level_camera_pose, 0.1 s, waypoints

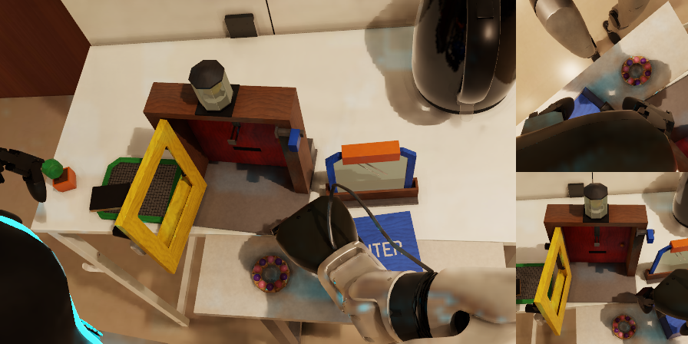R -53 635 211, -13 98 -13, -71 0 70, 62, tips -32 44 128, -31 116 124, -56 44 54. L -413 538 285, 27 94 -21, 59 1 81, 28, tips 7 67 131, 3 101 134, 43 41 59. Camera 708, -17 86 48, 98 20 0
R487659303487598487429500570062t500500500i500500500m500500500 L397635321527594479559501581028t500500500i500500500m500500500

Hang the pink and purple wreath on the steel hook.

R483659305492599487423502564070i500499500 L397635321527594478559502581028i500499500
